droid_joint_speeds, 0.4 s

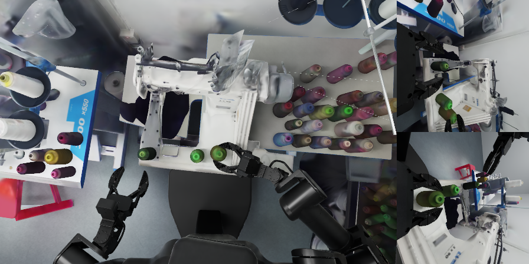R joints 19 -47 19 -143 -12 40 31, 272 -35 275, 28 76 -59, 94 -34 0, 56. L joints 105 42 34 -158 38 -1 21, 210 275 346, 80 -14 -59, -17 -99 0, 75. Camera 296 3 1202, 7 5 -100, 1 -100 -5

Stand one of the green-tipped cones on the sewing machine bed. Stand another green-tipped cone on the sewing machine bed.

[-0.01, 0.00, 0.00, -0.01, 0.00, 0.03, 0.00, 0.28, 0.00, 0.00, 0.00, 0.00, 0.00, 0.00, 0.00, 0.28]
